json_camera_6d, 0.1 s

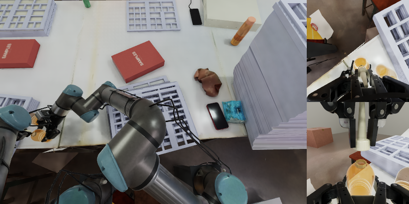R -576 173 714, -65 74 18, -70 -68 24, 60. L -573 135 621, -3 38 92, -83 -52 18, 26. Camera 804, 4 -38 -93
{"right": {"position": [-0.576, 0.173, 0.714], "rotation": [-0.298, -0.036, -0.954, -0.695, -0.677, 0.242], "gripper": 0.060}, "left": {"position": [-0.573, 0.135, 0.621], "rotation": [-0.554, 0.763, -0.332, -0.832, -0.524, 0.185], "gripper": 0.026}}

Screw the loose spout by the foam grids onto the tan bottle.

{"right": {"position": [-0.576, 0.173, 0.714], "rotation": [-0.297, -0.036, -0.954, -0.695, -0.677, 0.242], "gripper": 0.020}, "left": {"position": [-0.574, 0.133, 0.617], "rotation": [-0.115, 0.919, -0.378, -0.993, -0.119, 0.013], "gripper": 0.000}}
